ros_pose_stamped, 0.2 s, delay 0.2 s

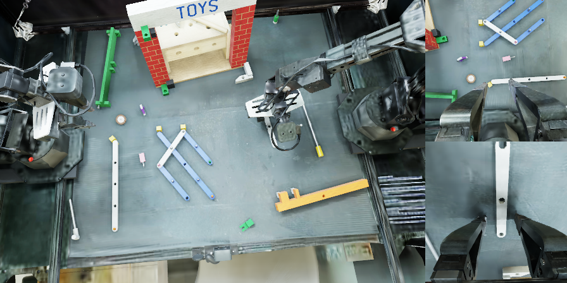R 44 -166 12, 0 0 -100, -14 99 0, 38. L -8 271 221, 0 -50 -87, -100 0 0, 26. Camera -290 14 818, 32 -2 -95, -8 -100 -1
right_pose: {position: {x: 0.0445, y: -0.1663, z: 0.0123}, orientation: {x: 0.070, y: -0.998, z: 0.000, w: 0.000}}
right_gripper: {position: 0.0377}
left_pose: {position: {x: -0.0079, y: 0.2710, z: 0.2213}, orientation: {x: 0.683, y: -0.683, z: 0.184, w: 0.183}}
left_gripper: {position: 0.0264}

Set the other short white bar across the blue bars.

right_pose: {position: {x: 0.0448, y: -0.1667, z: 0.0122}, orientation: {x: 0.070, y: -0.998, z: 0.000, w: 0.000}}
right_gripper: {position: 0.0067}
left_pose: {position: {x: -0.0077, y: 0.2710, z: 0.2211}, orientation: {x: 0.682, y: -0.684, z: 0.183, w: 0.183}}
left_gripper: {position: 0.0278}
